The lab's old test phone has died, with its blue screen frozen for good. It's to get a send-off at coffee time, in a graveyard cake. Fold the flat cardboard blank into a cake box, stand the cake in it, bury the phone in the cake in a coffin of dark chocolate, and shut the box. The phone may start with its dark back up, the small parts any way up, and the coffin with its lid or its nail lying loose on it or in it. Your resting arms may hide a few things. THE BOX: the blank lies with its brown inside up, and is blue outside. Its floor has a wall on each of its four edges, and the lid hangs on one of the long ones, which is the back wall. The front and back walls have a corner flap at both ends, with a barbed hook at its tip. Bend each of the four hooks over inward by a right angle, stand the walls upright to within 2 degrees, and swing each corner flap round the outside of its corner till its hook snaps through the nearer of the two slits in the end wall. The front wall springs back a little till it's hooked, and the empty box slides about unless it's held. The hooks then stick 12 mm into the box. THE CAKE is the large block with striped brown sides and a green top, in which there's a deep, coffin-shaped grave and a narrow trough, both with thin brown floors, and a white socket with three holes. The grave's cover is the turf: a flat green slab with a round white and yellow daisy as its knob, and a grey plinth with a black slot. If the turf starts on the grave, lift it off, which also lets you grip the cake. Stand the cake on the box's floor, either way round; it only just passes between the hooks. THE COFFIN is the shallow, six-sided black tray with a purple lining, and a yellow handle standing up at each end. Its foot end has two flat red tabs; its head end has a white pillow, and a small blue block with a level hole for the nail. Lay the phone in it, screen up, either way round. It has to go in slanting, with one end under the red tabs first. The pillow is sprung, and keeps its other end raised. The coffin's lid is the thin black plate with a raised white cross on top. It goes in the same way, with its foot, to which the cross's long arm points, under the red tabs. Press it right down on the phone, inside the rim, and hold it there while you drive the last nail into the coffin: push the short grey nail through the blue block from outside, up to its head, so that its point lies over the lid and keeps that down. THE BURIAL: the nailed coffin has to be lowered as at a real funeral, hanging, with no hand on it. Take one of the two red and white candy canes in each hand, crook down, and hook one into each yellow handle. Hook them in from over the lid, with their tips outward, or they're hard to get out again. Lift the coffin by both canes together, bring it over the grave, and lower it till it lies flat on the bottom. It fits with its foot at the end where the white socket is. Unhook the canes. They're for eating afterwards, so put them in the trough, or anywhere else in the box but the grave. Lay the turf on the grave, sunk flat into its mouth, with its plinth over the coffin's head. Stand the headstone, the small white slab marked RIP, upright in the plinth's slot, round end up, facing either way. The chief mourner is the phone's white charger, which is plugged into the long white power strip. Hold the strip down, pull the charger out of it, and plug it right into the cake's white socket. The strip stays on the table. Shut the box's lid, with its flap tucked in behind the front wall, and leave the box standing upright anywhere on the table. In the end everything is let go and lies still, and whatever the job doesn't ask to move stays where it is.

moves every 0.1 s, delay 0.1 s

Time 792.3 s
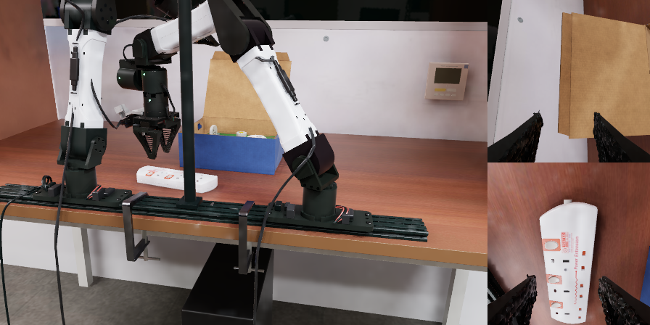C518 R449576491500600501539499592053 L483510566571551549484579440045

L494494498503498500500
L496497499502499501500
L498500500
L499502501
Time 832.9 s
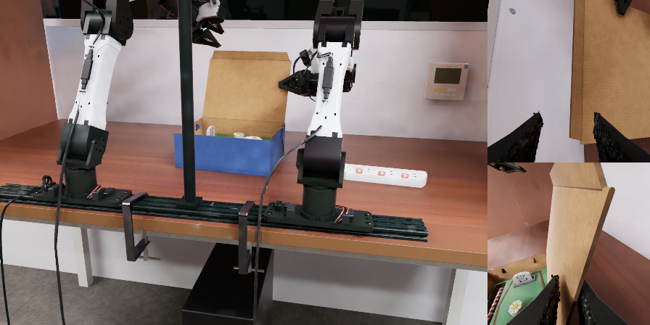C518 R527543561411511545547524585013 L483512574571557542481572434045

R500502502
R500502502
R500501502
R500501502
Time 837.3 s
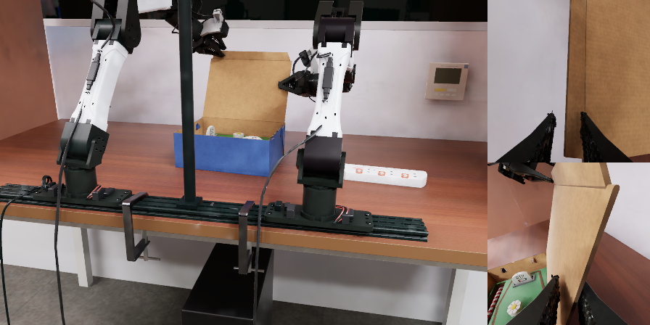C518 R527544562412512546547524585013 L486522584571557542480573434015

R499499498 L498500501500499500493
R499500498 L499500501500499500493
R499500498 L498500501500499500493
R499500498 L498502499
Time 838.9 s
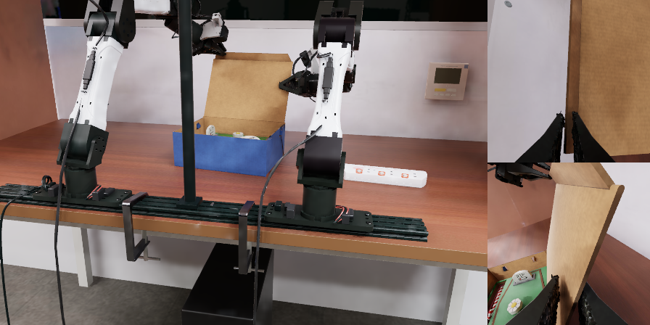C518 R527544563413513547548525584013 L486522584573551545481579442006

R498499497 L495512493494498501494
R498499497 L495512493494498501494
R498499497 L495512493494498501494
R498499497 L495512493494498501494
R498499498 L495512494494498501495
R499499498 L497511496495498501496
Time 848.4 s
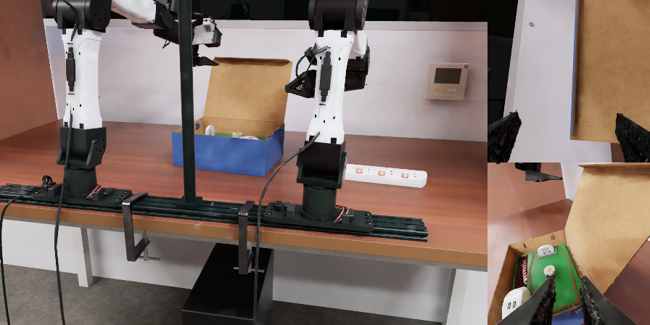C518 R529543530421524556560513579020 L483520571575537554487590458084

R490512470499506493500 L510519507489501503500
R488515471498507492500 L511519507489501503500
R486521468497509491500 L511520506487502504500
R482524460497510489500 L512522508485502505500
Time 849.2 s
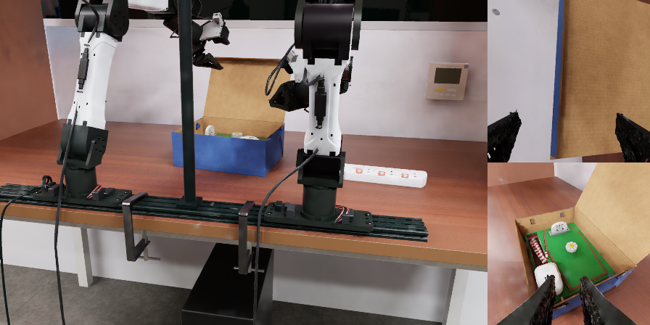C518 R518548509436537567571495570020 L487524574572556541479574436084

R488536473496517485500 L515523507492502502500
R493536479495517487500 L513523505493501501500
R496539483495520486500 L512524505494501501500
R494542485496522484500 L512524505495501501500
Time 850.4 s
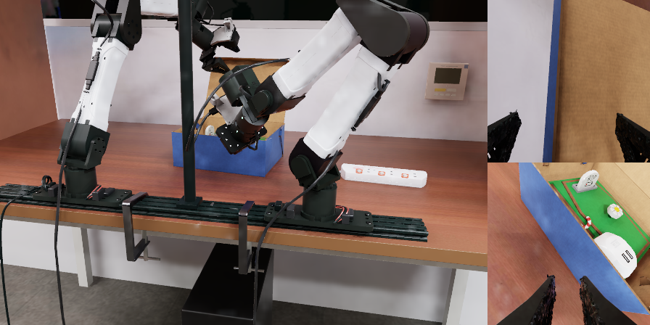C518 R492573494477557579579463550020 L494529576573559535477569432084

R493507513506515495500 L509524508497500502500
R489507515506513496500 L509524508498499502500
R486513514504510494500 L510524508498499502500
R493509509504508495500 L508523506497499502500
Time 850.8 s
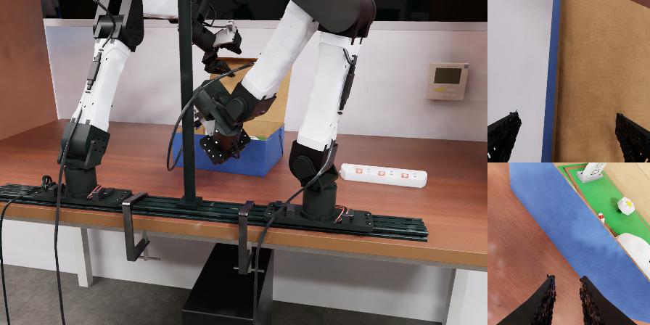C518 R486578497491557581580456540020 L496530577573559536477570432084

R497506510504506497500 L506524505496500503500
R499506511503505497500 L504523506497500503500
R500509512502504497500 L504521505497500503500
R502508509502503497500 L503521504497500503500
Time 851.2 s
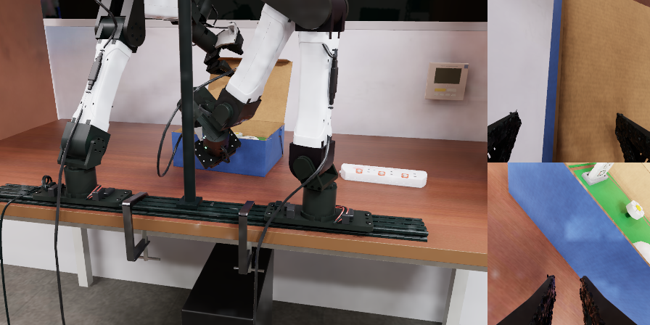C518 R481582501495556583581454537020 L497530578573558536477570432084

R505506509502503496500 L503521504497500503500
R507506509501503496500 L503523503497500503500
R507506510501503496500 L503523503497500503500
R507506510501502496500 L503523503497500503500
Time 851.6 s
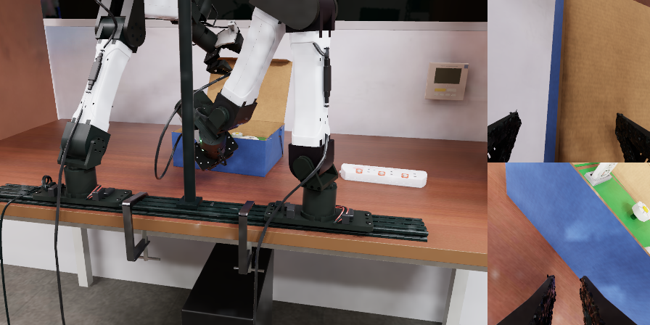C518 R481583503495555583582454535020 L497530578573558536478570432084

R507507509501501496500 L503523503497500503500
R506506507500501496500 L503523503497500503500
R506506503500500495500 L503523503497500503500
R505505502500500496500 L503523503497500503500
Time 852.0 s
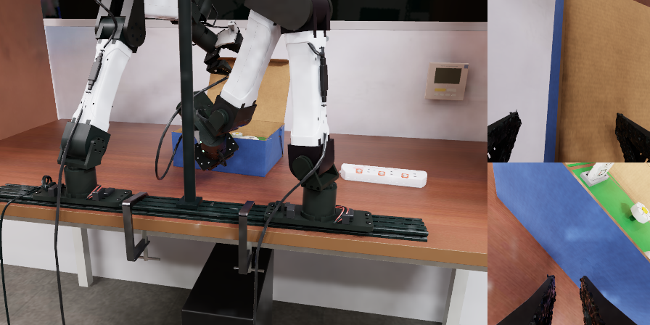C518 R481584505497554584582454533020 L497530578573558536477570432084

R505505501500500496500 L502521503497500503500
R506505500499500496500 L502516502498500502500
R506505500499500496500 L500509501
R506504501499500497500 L500505500
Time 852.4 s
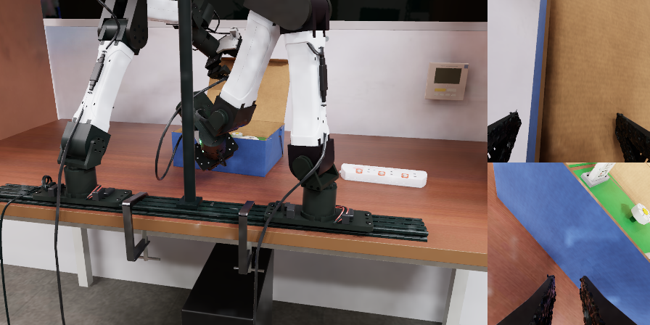C518 R481584505497554584582453533020 L497535579572561535476568430084

R506504501499500497500 L500505499
R506505500499500497500 L500505499
R505504500500500497500 L500505499
R505504500500500497500 L500505499
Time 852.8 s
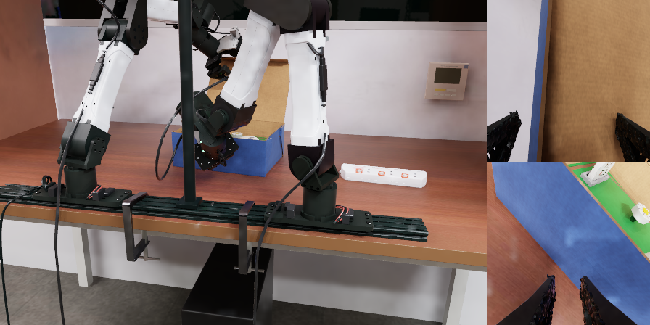C518 R481584505497554584582453533020 L498535579572560535477568431084

R505504500500500496500 L500505499
R506505499499500496500 L500505499
R506505500499500496500 L500505499
R506505500499500496500 L500505499
R506505500499500496500 L500505499
R506505500499500496500 L500505499
R506505499499500496500 L500505499
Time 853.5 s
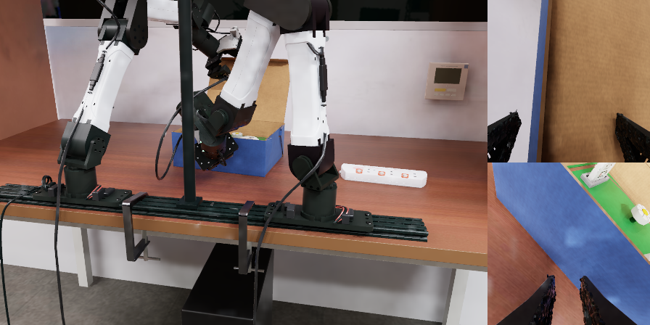C518 R481584506497554584582453534020 L498535579572560535476568430084

R505505499499500497500 L500504499
R504504499 L500502499
R504504499
R504504499
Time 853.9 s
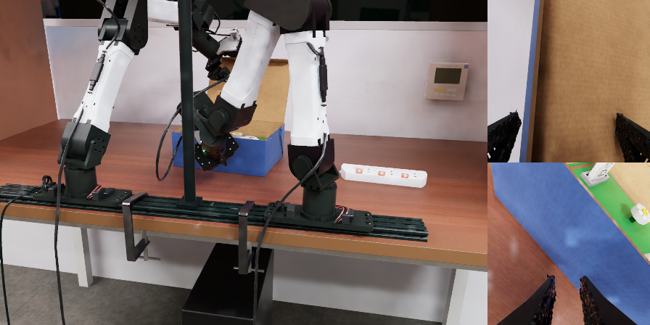C518 R482584506497554584581453534020 L498536579571561534476567430084

R504504499
R504504499
R503504499
R503503499
R503503499
R502502499
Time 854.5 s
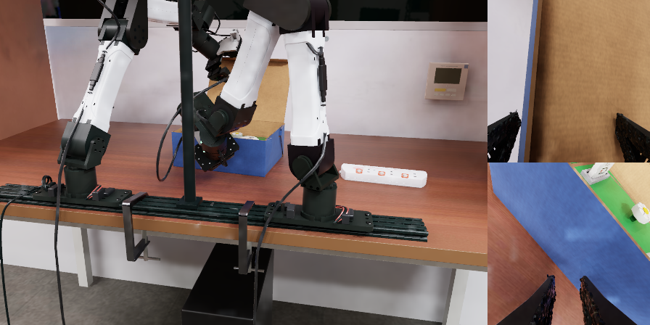C518 R482584506498555584581452534020 L498536579571561534476567430084

R502502498
R502502498
R503503501500501499480 L499501497
R504504504500501499480 L498503494500501500500
R504505506500500499495 L497503489
R503503506 L495497488
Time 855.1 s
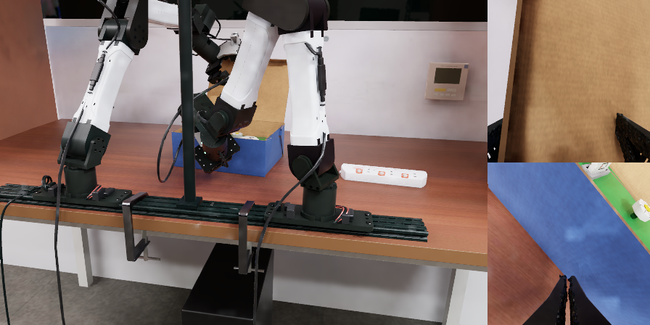C518 R483585507499555583581451533000 L498539578571562533476566429085

R501502503 L493496481
R500502500 L491496476
R500502499 L488494468
L488493463
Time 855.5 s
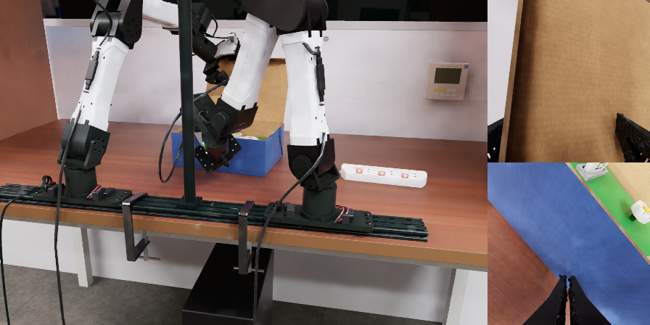C518 R483585508499555584580451534000 L495537573572560535477569432085

L487494458497501501500
L487496457497501501500
L487500458497501501500
L487502458497500501500
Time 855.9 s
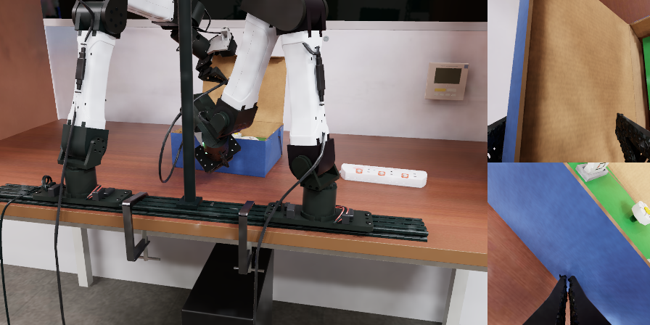C518 R483586508498555584580451534000 L492534563573559535476570432085

R502501499 L487506458496500502500
R502501499 L487508458496500502500
R502501499 L487511459496500501500
R502501499 L487514459496499501500
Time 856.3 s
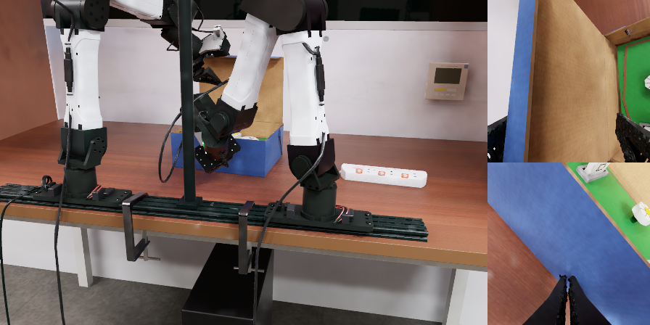C518 R483585508498555584581451534000 L488533550573559535475570433085

R502501499 L488516462496499501500
R502501499 L489517467496499501500
R502501499 L491516472496499501500
R502501499 L493513481495499501500
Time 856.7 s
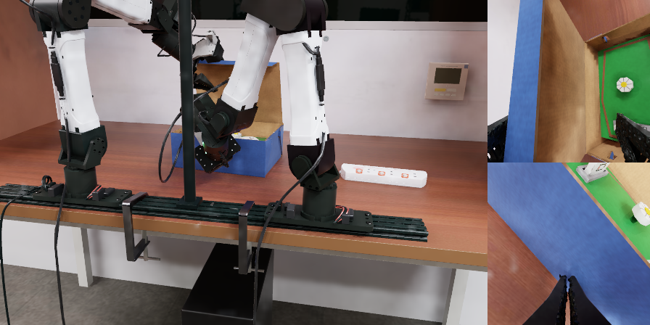C518 R483586508498555584580451534000 L484536539573559535476570433085

L494512484495499502500
L495511485496499501500
L494512484496499501500
L494512485496499501500
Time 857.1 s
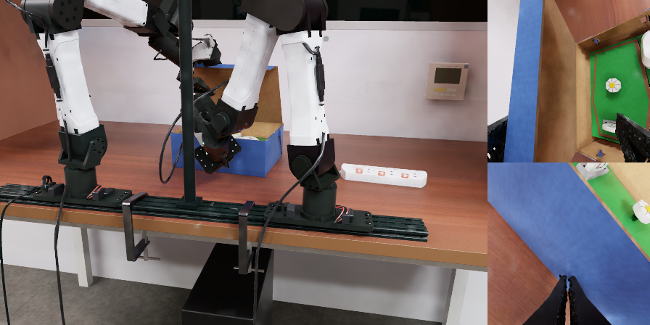C518 R483586508498555583580451534000 L483538535573559535475570433085

L495511487496499501500
L495510487496499501500
L495510487497499501500
L495510489497499501500
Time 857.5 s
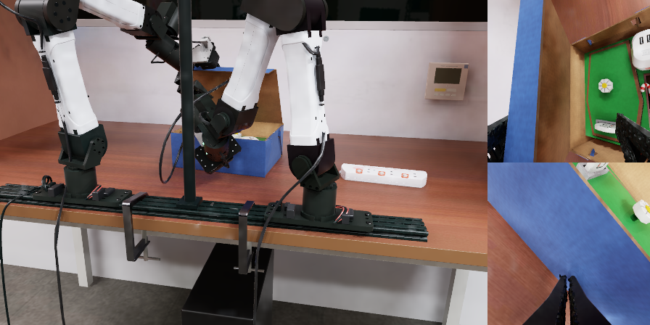C518 R483586508498555583580451534000 L482540532573559534475569432085

L496508491497499501500
L497506493497499501500
L497506494497499501500
L497505495497499501500
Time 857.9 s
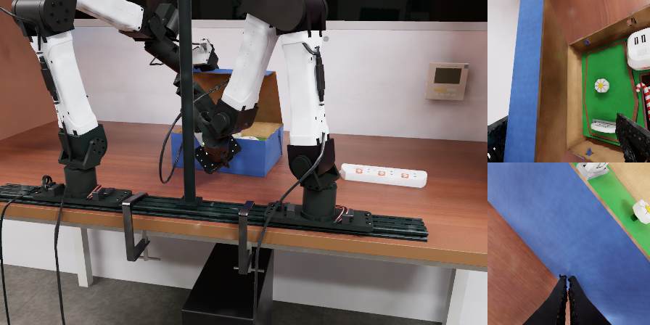C518 R483586508498555583580451534000 L481540531573559534475569432085

L497505495497499501500
L497505495497499501500
L497505495496499501500
L497505495497499501500
L498505495497499501500
L498505495497499501500
L498505495497499501500
L498505495497499501500
L497505495497499501500
R503493490499502503500 L497505495497499501500
R505486481497503506500 L498505496497500501500
R507481482496505515500 L498504496497500501500
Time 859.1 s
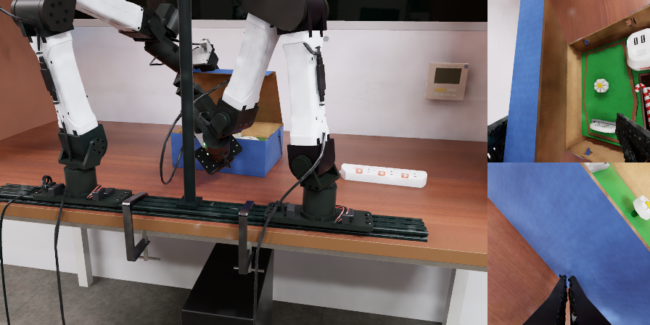C518 R485586506500557582579450535000 L481541531573559535476569432085

R505479489496507523500 L498504496497500501500
R506486491493508526500 L498504496497500501500
R508492491490507527500 L498504496
R507492491489507528500 L496511486497499501500
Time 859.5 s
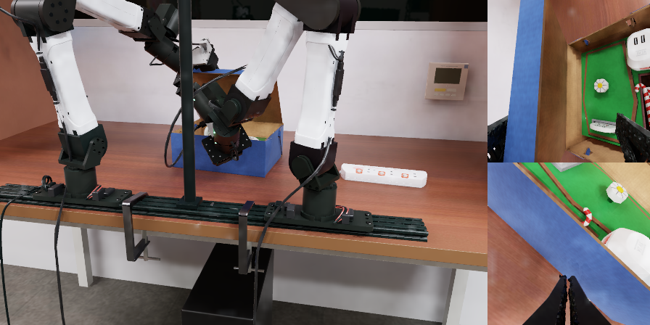C518 R491580502496560580590468528000 L481541531573559535476569432085

R505492491489506528500 L494516476
R504492490488506528500 L492523470498498501500
R504492489488505528500 L493522472
R503492489488505528500 L494523474
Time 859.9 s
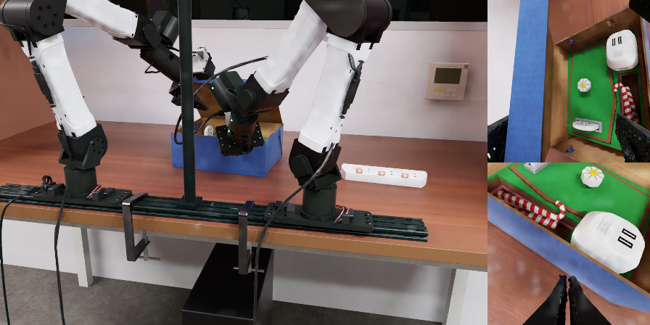C518 R496576500489566575598493521000 L479547523571561535475568431085

R502492489488505528500 L495526475
R502493488488504528500 L495529478
R502492488488504528500 L495532479497499500500
R502491487488504528500 L496532482497500500500
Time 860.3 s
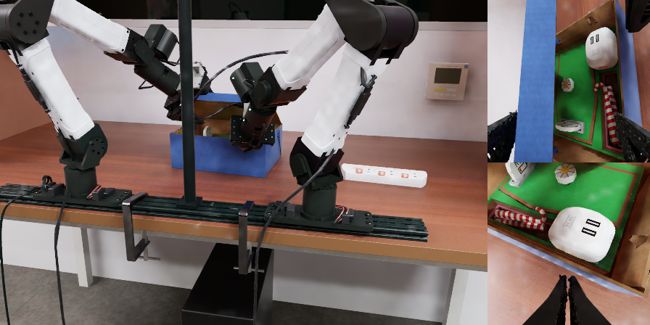C518 R501574499480568571598516512000 L477553517572560536476570432085

R502489489489504528500 L496534483495500501500
R501487490490504528500 L496534485494500501500
R501491487488503527500 L497529489496500501500
R500491486488502528500 L498521492496499501500
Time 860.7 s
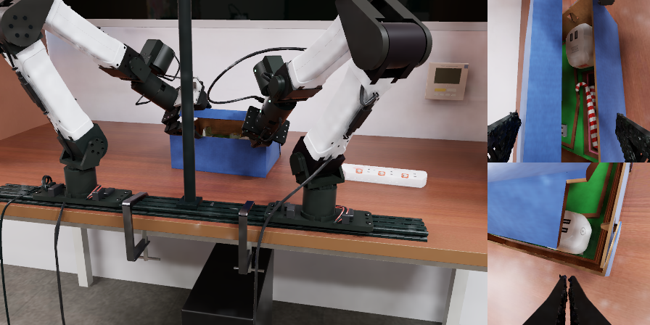C518 R506570497471568568592539500000 L476562513572559536477570432085

R500490487488502528500 L498515494496499501500
R499489487489502528500 L499511495496499501500
R498488487489501528500 L499510495496500501500
R498486487490501529500 L499510495496500501500
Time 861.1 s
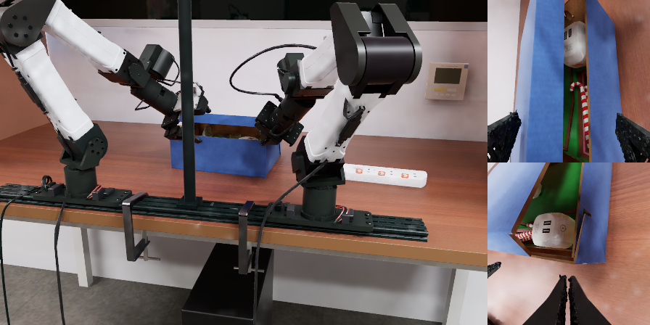C518 R512568495461566564577561484000 L476564512572559536477570432085

R498485487490501529500 L499510496496500501500
R492486490494498522500 L499510496496500501500
R491485491495497521500 L499510495496500501500
R494485492496498520500 L499510495496500501500
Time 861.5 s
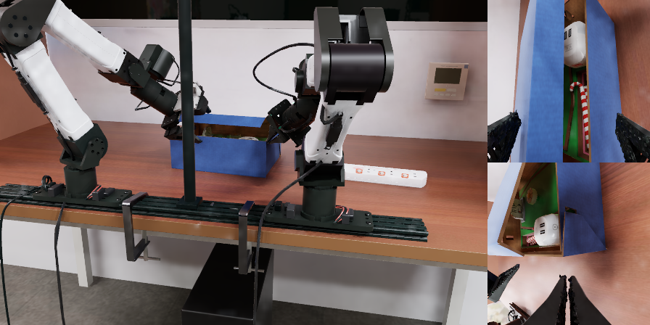C518 R515566492451563561562574474000 L476564512572559536477570432085

R497484493496499519500 L499510496496500501500
R493485494498497515500 L499510496496500501500
R492484495499497514500 L499510495496500501500
R495483496499498514500 L499510496496500501500
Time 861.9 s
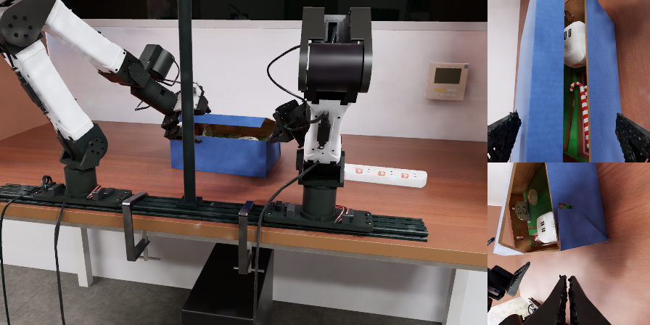C518 R517565491447559560552579468000 L476564512572559536477570432085

R497483496498499515500 L499510496496500501500
R498482497498499515500 L499510496496500501500
R496481499500498513500 L499510496496500501500
R494481501502497509500 L499510495496500501500
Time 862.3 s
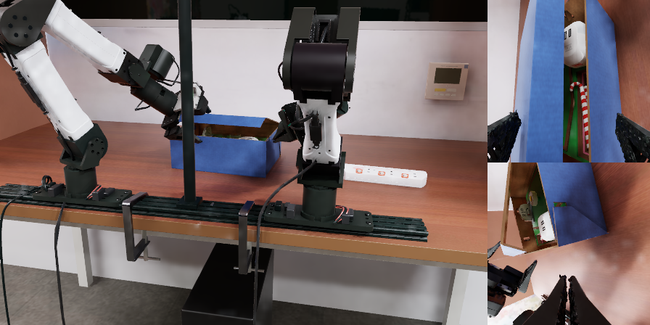C518 R519565489443556560541583461000 L476564512572559536477570432085

R493481502503496507500 L499509496497500501500
R493482503503496505500 L499506497
R494482503503497504500 L499505497
R494483503503497504500 L499505498
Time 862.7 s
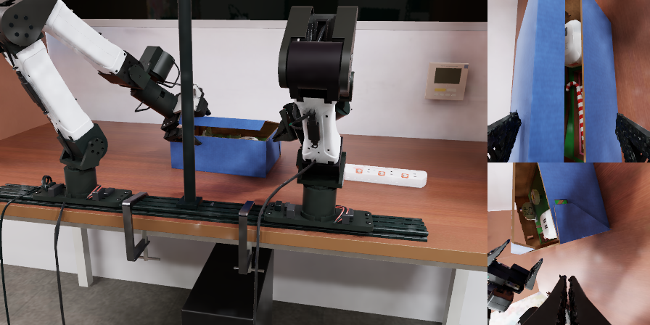C518 R518564489441555559539584462000 L476565512572560536477569431085

R494484503503497504500 L499504498
R494484503503497504500 L499504498
R494484503503497504500 L500504498
R494484503503497504500 L500504498
R494484503504497504500 L499504498
R494484503504497504500 L499504498
R495486502503497503500 L500504498
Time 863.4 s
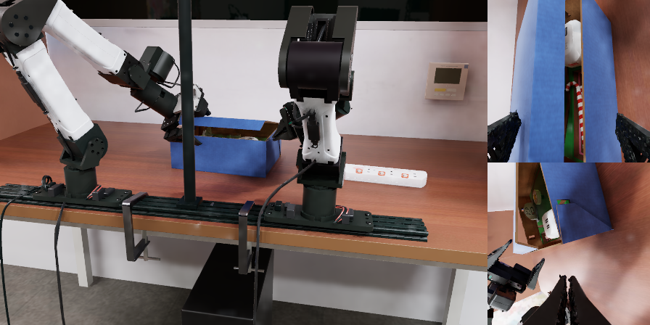C518 R518564489440554559538584462000 L476565512572560536477569431085

R496487503503497502500 L500504498
R496488503503497502500 L499504498
R496489502503497502500 L499504498
R496490501502497502500 L500504498
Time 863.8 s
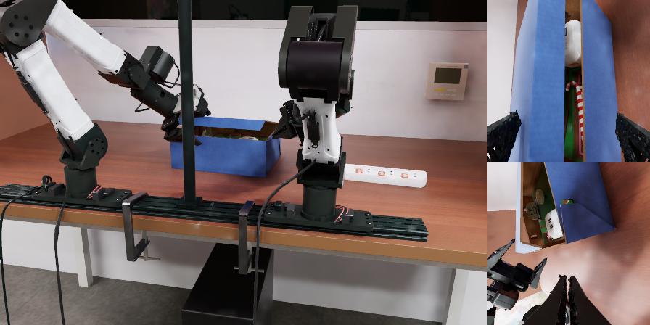C518 R518563489440553559538585462000 L476565512572560536477569431085

R496490502502497502500 L500504498
R496490502503497502500 L499504498
R496490502503497502500 L499504498
R496490502503497502500 L500504498
R496490502503498502500 L500504498
R497491502503498502500 L499504498
R497491502502498502500 L499504498
R496491501502498502500 L500504498
R496491502503498502500 L500504498
R497491502502498502500 L499504498
R497492501502498502500 L499504498
R496491501502497502500 L500504498
